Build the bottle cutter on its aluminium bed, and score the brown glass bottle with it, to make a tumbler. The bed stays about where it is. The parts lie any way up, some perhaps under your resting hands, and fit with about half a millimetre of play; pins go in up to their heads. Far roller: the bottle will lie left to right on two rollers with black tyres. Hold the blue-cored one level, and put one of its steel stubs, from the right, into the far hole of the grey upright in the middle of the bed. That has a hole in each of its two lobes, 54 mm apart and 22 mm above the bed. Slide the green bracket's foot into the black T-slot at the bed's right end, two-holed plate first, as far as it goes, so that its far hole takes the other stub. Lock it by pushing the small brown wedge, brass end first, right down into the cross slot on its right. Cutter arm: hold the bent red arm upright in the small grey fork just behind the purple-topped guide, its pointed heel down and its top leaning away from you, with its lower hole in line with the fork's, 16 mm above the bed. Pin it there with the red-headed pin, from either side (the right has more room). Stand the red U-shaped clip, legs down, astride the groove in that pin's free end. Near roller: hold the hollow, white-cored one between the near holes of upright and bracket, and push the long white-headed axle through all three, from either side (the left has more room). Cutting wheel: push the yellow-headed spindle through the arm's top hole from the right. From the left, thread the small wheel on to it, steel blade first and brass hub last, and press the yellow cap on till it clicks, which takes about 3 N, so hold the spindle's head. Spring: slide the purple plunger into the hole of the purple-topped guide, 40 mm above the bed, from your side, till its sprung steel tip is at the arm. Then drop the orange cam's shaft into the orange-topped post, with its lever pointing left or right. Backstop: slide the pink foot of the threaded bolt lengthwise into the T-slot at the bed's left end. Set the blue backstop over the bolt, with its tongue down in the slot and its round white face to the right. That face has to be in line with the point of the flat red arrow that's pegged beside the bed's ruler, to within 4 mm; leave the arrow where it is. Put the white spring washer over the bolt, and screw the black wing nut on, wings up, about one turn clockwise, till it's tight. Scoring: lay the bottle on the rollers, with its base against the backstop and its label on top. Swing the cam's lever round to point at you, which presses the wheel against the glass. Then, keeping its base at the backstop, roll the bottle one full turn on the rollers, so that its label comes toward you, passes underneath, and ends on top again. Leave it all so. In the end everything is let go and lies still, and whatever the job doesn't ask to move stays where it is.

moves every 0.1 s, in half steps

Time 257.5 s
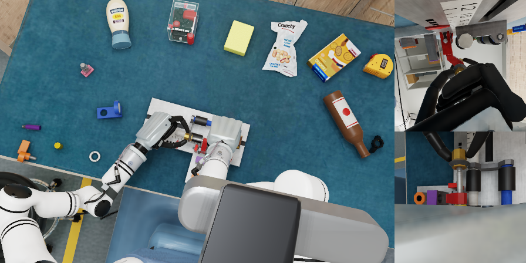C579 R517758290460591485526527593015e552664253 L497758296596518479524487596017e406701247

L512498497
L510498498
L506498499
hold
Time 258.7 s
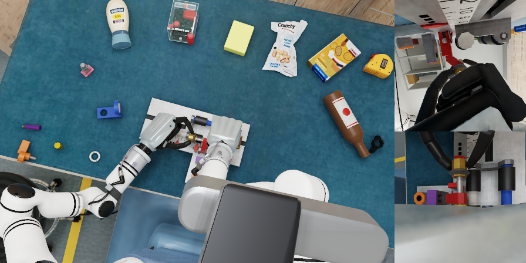C579 R517758290460591485526527593015e552664253 L500758295596518478524487596017e407702247

L512498497
L512498497
L513498495
L511498496
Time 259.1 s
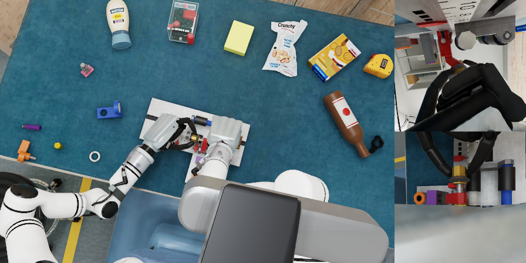C579 R517758290460591485526527593015e552664253 L502758295596518478524487596017e408703247

L512498497
L515498495
L511498496
L506498499
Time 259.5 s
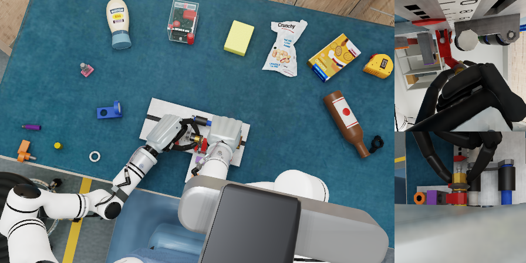C579 R517758290460591485526527593015e552664253 L504758294596518479524487596017e409703247

hold
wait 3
L502498500500500498519
L502498500500500498519
L502498500502500500515
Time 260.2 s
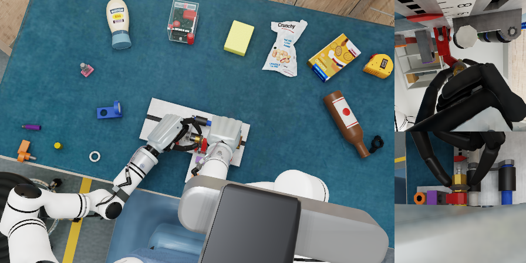C579 R517758290460591485526527593015e552664253 L505757294596516478524486596025e410704247

L496506499500498502505
L496506499
L494506499
L496506499
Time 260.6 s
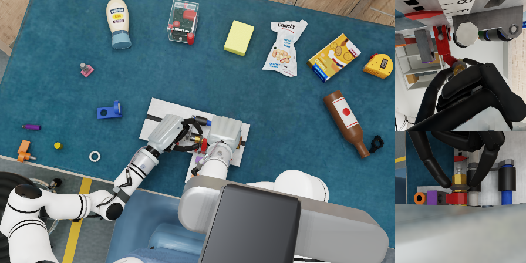C579 R517758290460591485526527593015e552664253 L506756294596517479524486596026e410704247

L494508501
L494508501
L494508501
L494508501
L494506501
L496506499
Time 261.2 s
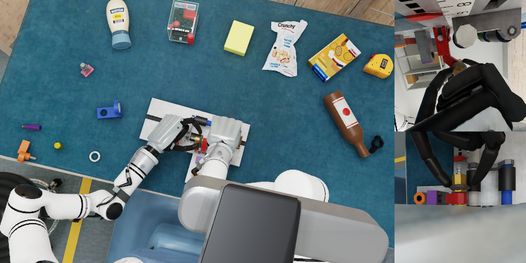C579 R517758290460591485526527593015e552664253 L505757294596517479523486596026e410704247

L496506499
L496506499
L496506499
L496506499
L496506499
L496506499
L498504498
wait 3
L494474499
